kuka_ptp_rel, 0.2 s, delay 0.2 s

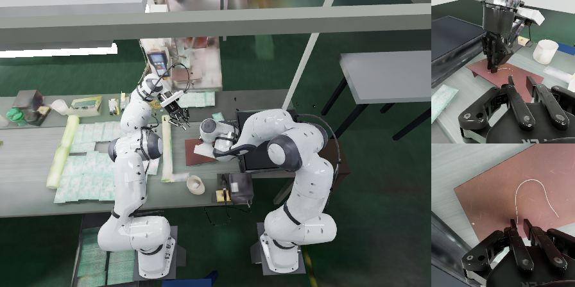R joints -4 29 37 -122 -56 150 89, 523 19 68, 29 0 -96, 26 96 8, 20. L joints 4 63 -5 -49 -34 63 -44, 585 151 158, -68 -56 -47, -63 77 0, 28. Camera -132 3 1217, 49 -1 -87, -4 -100 -1

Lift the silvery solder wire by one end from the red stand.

R: PTP_REL {A1 0.23, A2 0.43, A3 -0.39, A4 0.24, A5 -0.38, A6 0.17, A7 0.18}
R: GRIP(20.3)
